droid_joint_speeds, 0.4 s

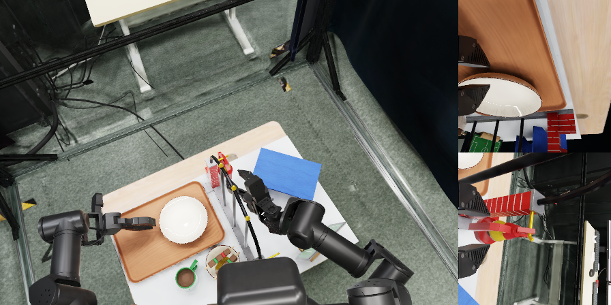R joints -15 -33 41 -120 -48 39 -29, 497 -10 168, 75 41 -51, 48 -88 0, 40. L joints -31 50 -30 -58 54 74 -57, 401 308 52, 7 -80 -59, 4 -59 80, 25. Camera 17 39 1359, 44 -3 -90, -11 -99 -2

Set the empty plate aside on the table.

[0.00, 0.00, 0.00, 0.00, 0.00, 0.00, 0.00, 0.63, 0.04, -0.15, 0.06, 0.02, 0.03, -0.01, 0.19, 0.78]
